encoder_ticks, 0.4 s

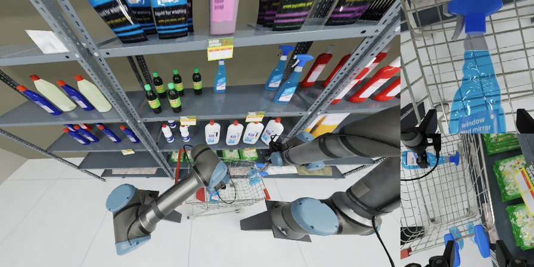R joints -85 -105 -146 -13 107 -76, 368 -422 -322, 9 32 -94, 99 -14 5, 50. L joints -141 -170 -96 -11 98 -46, 243 -58 -715, 4 17 -98, -10 -98 -17, 87. Camera -81 -12 479, 65 11 -75, 9 -99 -7
1085,856,387,1899,3265,1179,50,439,112,955,1918,3161,1525,87

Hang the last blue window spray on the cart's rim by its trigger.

1204,1088,347,1828,3229,1472,50,439,112,955,1918,3161,1525,88
